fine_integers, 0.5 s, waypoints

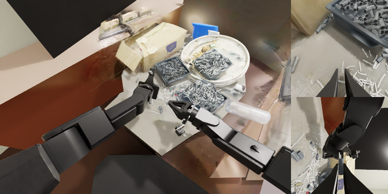R 474 -84 105, 58 81 -7, 8 3 100, 8. L 619 -6 24, 71 -27 -65, -35 -94 0, 11. Base. Camera 217 25 602, 50 0 -86, 1 -100 0
47439,-8390,10527,6778,19430,18319,844,61894,-636,2400,26799,-4840,12357,1091,0,0,0

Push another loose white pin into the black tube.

47391,-8235,10670,6788,19419,18280,234,62278,-1074,1288,26757,-4834,12384,1107,0,0,-1
